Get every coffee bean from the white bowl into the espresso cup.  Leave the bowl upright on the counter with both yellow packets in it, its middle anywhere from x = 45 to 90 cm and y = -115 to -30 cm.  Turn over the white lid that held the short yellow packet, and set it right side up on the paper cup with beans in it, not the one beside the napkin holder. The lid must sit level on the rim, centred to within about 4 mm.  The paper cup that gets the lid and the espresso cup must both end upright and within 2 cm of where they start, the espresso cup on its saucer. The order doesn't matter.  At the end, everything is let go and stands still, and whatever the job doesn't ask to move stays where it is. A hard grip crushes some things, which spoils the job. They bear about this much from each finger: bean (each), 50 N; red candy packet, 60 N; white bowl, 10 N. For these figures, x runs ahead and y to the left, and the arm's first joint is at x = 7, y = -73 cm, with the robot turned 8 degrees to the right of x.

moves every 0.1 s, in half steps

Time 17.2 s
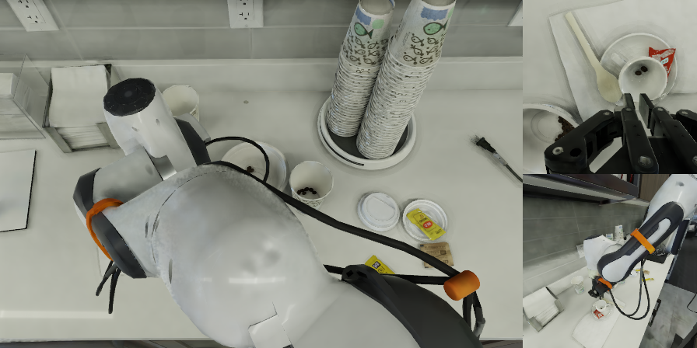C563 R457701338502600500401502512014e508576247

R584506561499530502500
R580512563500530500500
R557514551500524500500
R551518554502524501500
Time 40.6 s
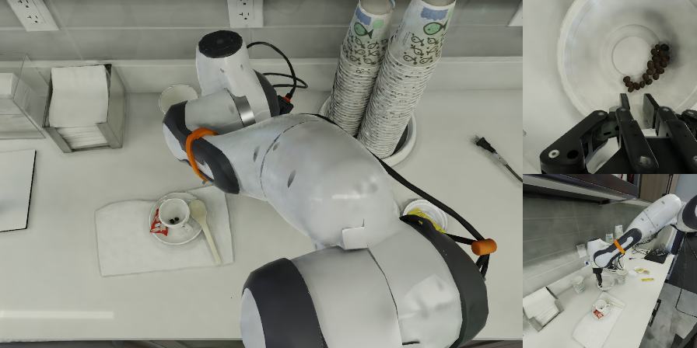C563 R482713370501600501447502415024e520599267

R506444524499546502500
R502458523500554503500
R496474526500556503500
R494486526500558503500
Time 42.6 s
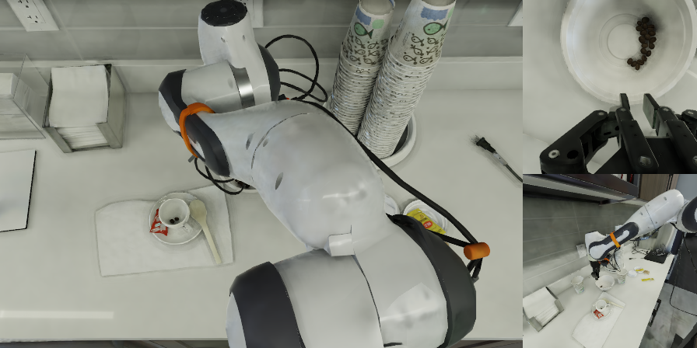C563 R483704376501600501413501451024e518599267

R503498497
R501498496
R501498496
R501498496
R501498496
R501498496
R501498496
R501498496
R501498496
R501498496
R501498496
R502502488498512499506
R503506481498524499506
R504512474498536499500
R505514470501544498500
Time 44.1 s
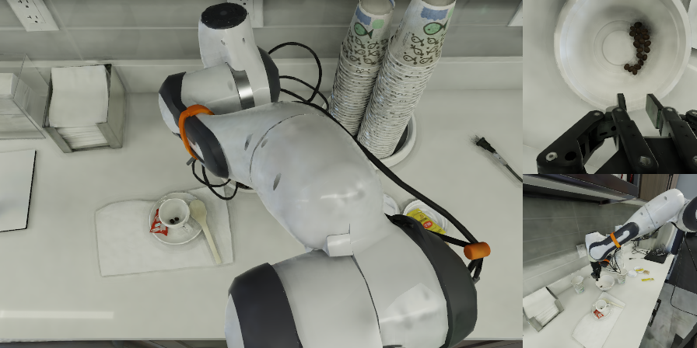C563 R483706374501600499408501462030e517598267

R505514470503550500500
R503514471506552500500
R503514471506552500500
R502516473506552500500
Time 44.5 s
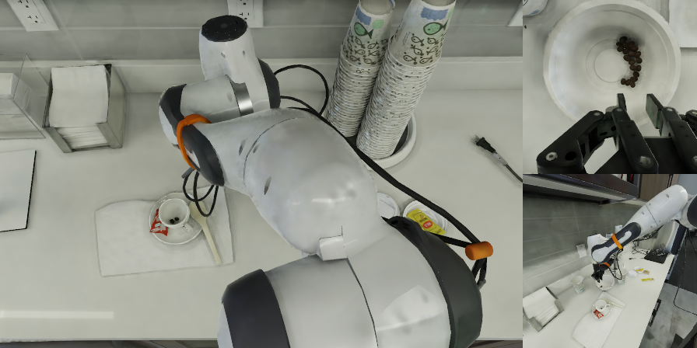C563 R484708369502600498401502487030e516595265

R501528472506550500500
R499540473506548500500
R500534482504534501500
R498538490506520502500
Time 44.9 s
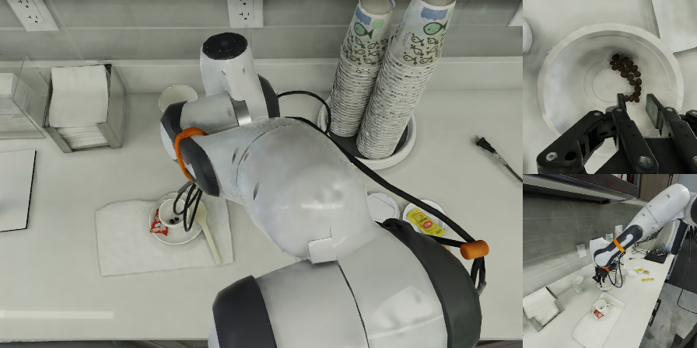C563 R485713365502600497400503508030e515594264

R497536500506510502500
R495536506506504502500
R494534508506502502500
R490534512506500502500
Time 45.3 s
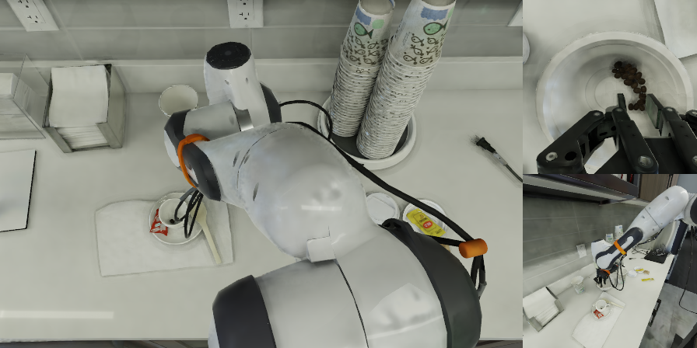C563 R486716364502600497401503511030e515594264

R490534515506500502500
R490534515507500501500
R489534517507500501500
R489534517507500501500
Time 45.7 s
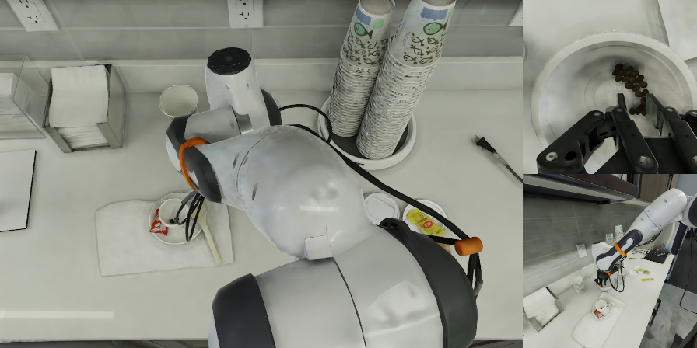C563 R486719364502600497401503511030e515595264

R489534517
R490528515
R491524516
R490518518
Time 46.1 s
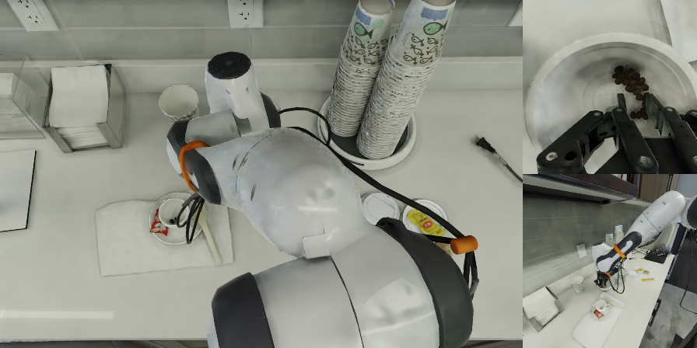C563 R486721363502600498401503511030e514596265

R490516518
R490516518
R490516518
R491516513
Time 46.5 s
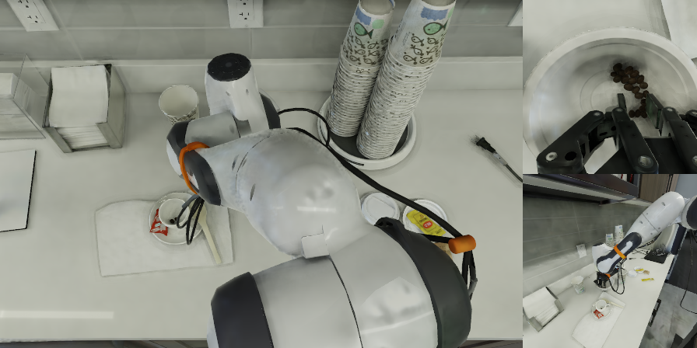C563 R485721364502600499401502511030e514596265

R494512510
R496508507
R498508506
R499508504
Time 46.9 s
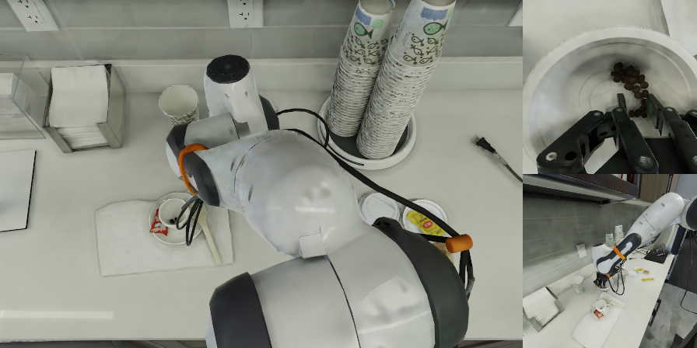C563 R484722365502600500401502511030e514597265

R499508504500500500470
R499506504500500500470
R500506503498500499473
R503506500498500499482
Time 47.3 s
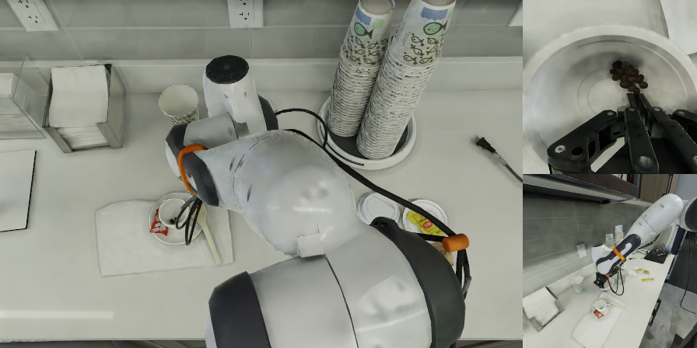C563 R484722366501600501401501512009e514597265

R504502498498500499491
R503502497497500500491
R503502497497500500491
R504502495
R504502495
R504502495
R504502495
R504502495
R504502495
R504502495
R504502495
R504502495
R504502495
R504502495
R504502495
R502470494
R499440492
R487398478497494500491
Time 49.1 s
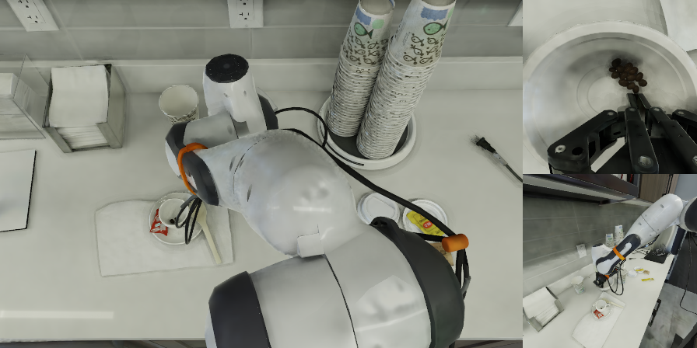C563 R484721367501600502401501512008e513597265

R476358464497488500491
R457364437496474499491
R445388414494462498491
R454426406493462496491
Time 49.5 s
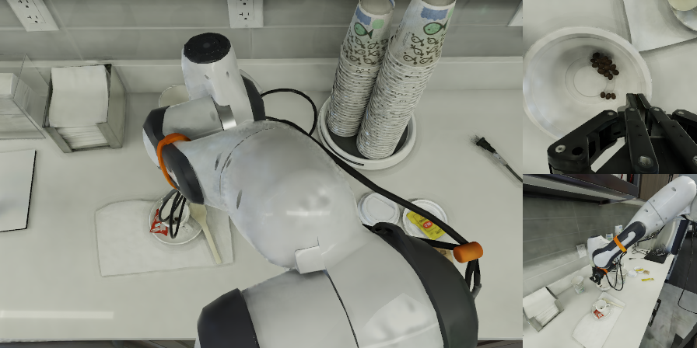C563 R475707365500600503400500503008e512590261

R459456397493458496491
R460468395493454496491
R470470409494458498491
R466466411497454497491
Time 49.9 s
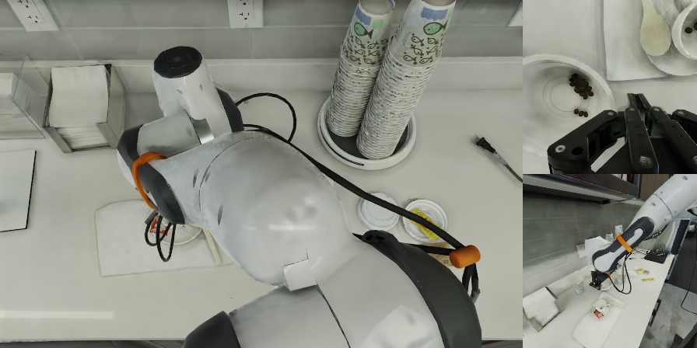C563 R467706354501600500401501485008e511585257

R460464411498452499491
R465464421501456498491
R461464417501456498491
R458464414501452498491
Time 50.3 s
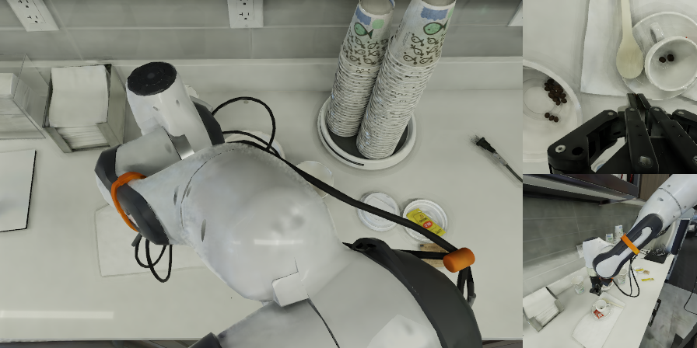C563 R458706345501600500406501466008e509582254

R467464422501458498491
R468474426503458500491
R476480432503460500491
R481486439503462500491
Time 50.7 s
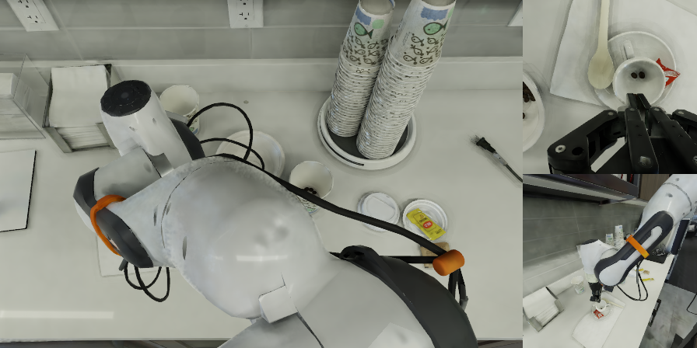C563 R451706337501600500413500451008e508580251

R493484452501472498491
R506490465501480498491
R514492478501486498491
R519496484503490500491
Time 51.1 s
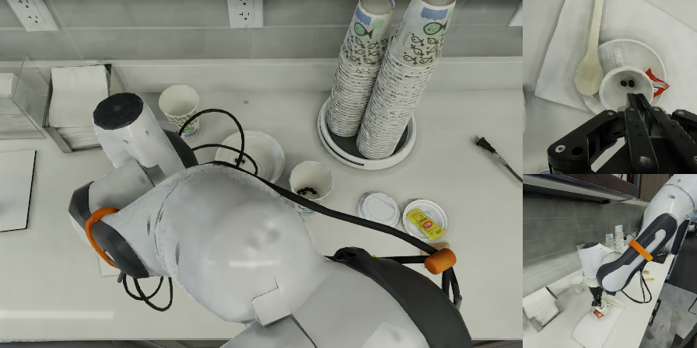C563 R449708334501600500416500445008e507580251

R518498489503490500491
R518502491503490500491
R518504494503492500491
R520504496501492498491
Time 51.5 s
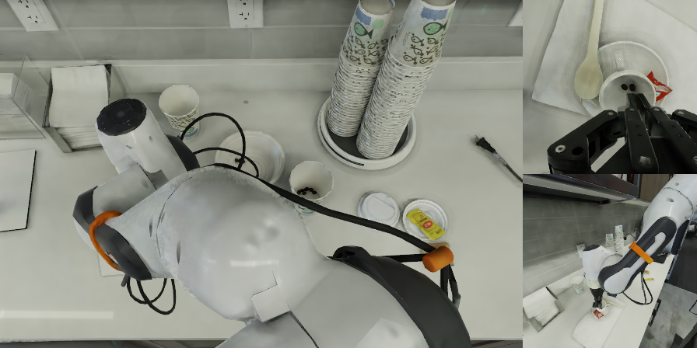C563 R449710334501600500416500445008e507581252

R518504497501492498491
R517498496501492498491
R513490498503492500491
R513486498503492500491
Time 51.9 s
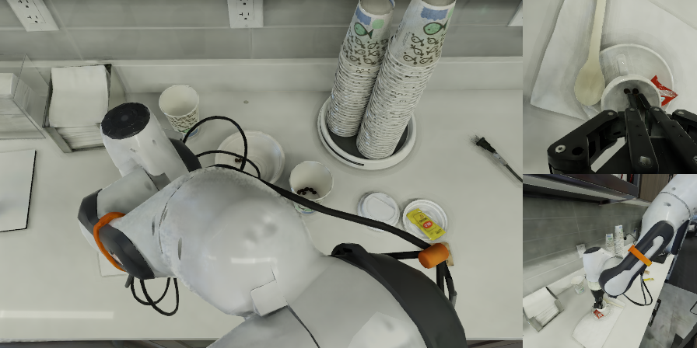C563 R450713334501600500416500445008e507582253

R513482498503492500491
R513482498503492500491
R514482496503492500491
R512482495501492498491
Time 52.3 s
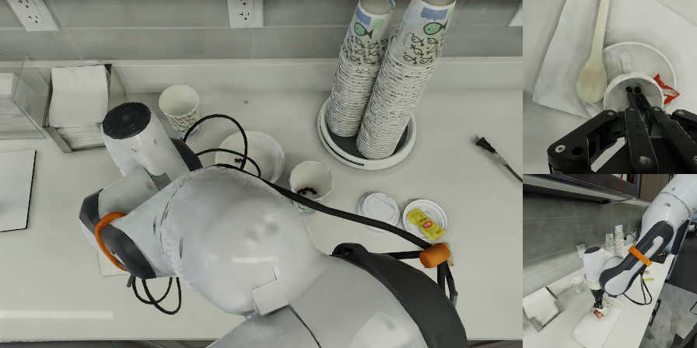C563 R450713334501600500417501444008e507582252

R511484491
R506484490
R502488488
R501492490
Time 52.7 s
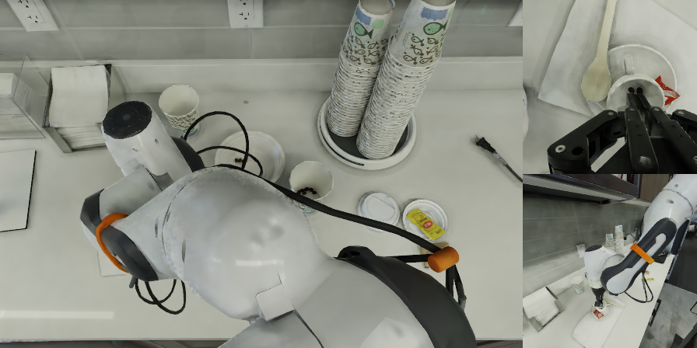C563 R451711334501600501419502442008e508580251

R499496492
R501500496
hold
hold
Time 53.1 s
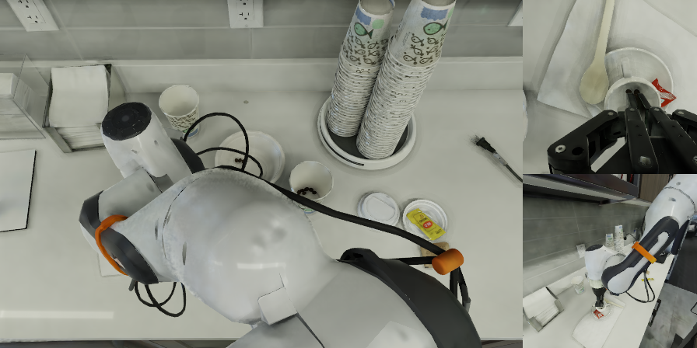C563 R452710333501600501419501442008e508579251

hold
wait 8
R497502503
R497502503500502500514
R497502503500502500507
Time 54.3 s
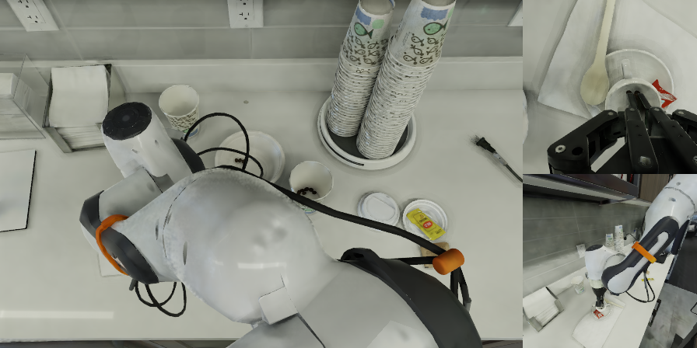C563 R452710333501600501419501442013e508579251

R496500505500502500507
R496500505
R497476503
R497452503
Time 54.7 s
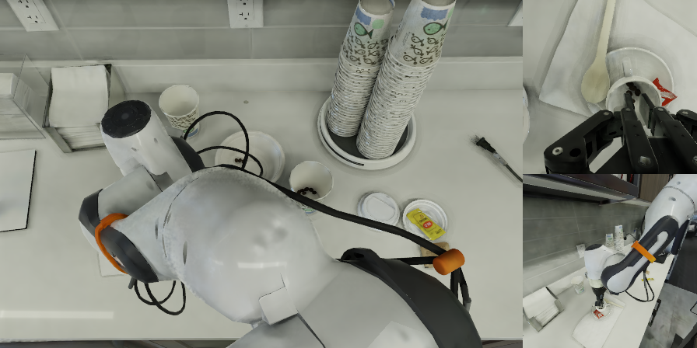C563 R452709333501600501419502442015e509579251

R516444519500488500500
R535440535502476501500
R558458552502464501500
R572476564499456502500
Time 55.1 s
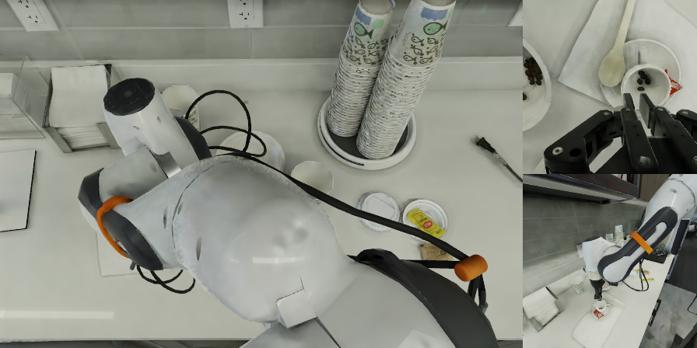C563 R456703339502600501425502434015e511578251

R558492549499464502500
R551502551499462502500
R544510556499458502500
R531512547499464502500
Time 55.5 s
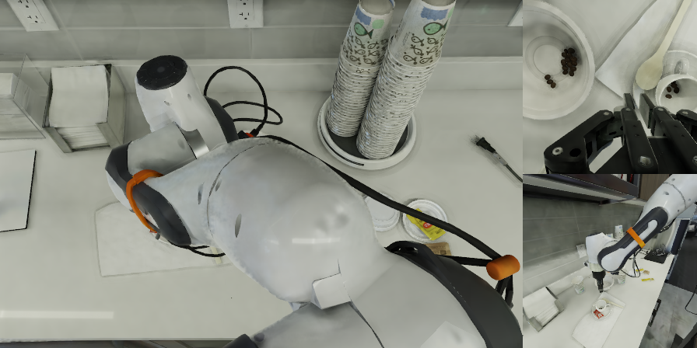C563 R466701347501600501438502422015e515580253

R539512556499462502500
R545512562499458502500
R536510554500464503500
R536510554500464503500
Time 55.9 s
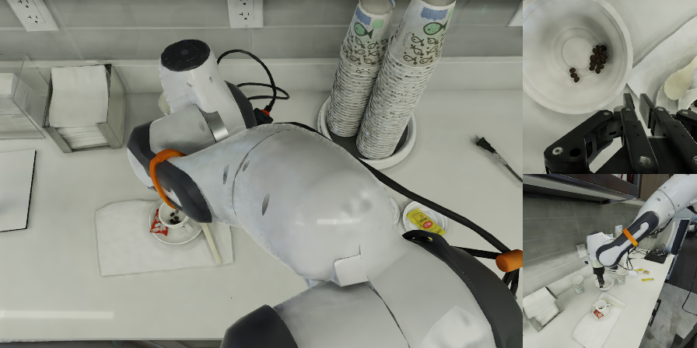C563 R473702354501600501452502412015e518583257

R533510551500466503500
R528508547500468500500
R522508542502472501500
R517508536500476503500
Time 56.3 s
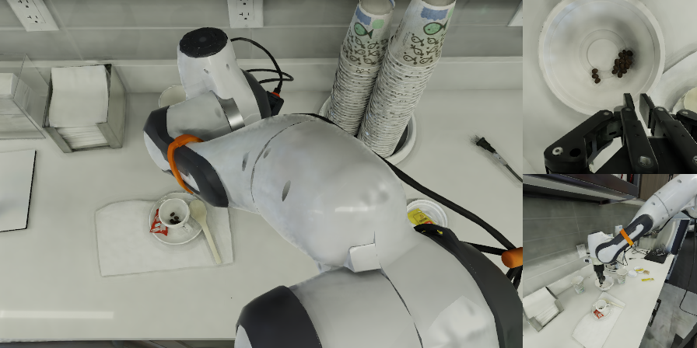C563 R478703360501600501464502407015e520587260

R512508529500478503500
R511506525499480502500
R509506523499482502500
R507506522500484503500
